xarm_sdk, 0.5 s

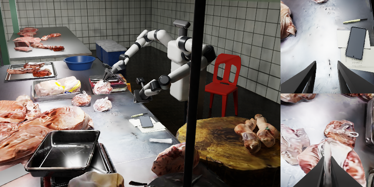R 475 -330 188, 75 10 -65, 28 -94 18, 10. L 410 258 225, 15 -70 -70, -99 -7 -14, 36. Camera 931 1690 831, -33 -88 -34, -94 35 0
right.set_servo_cartesian([474.9, -329.8, 188.5, 164.6, -47.3, 28.3])
right.set_gripper_position(98)
left.set_servo_cartesian([410.2, 258.4, 224.6, -168.7, -44.6, -93.8])
left.set_gripper_position(342)

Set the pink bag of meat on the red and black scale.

right.set_servo_cartesian([435.3, -460.2, 235.0, 161.6, -49.0, 18.1])
right.set_gripper_position(0)
